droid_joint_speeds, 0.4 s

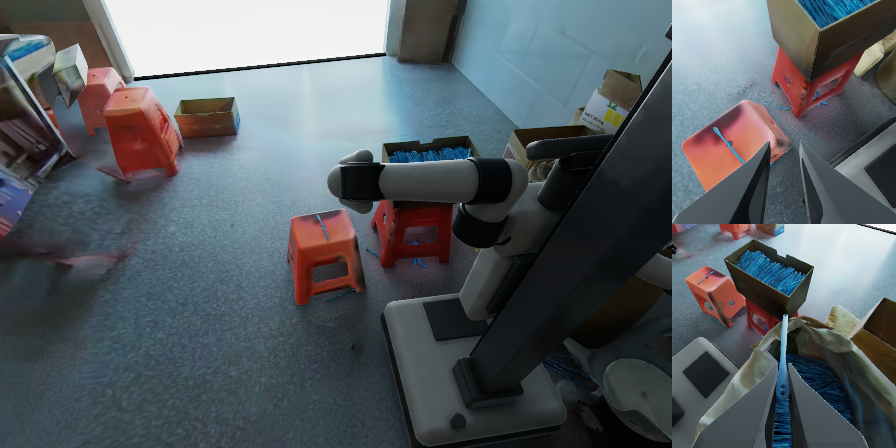R joints 54 58 115 -133 56 58 -86, 265 -370 730, 62 51 -60, 64 -77 0, 9. L joints -86 81 -106 -104 72 7 -15, 376 309 557, 55 -35 -76, -51 -86 2, 27. Camera -487 498 1375, 67 -8 -74, -12 -99 0

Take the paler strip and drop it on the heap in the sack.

[0.05, -0.25, 0.02, 0.02, -0.34, 0.07, -0.07, 0.98, 0.31, -0.16, 0.04, 0.19, 0.32, -0.07, 0.37, 0.68]
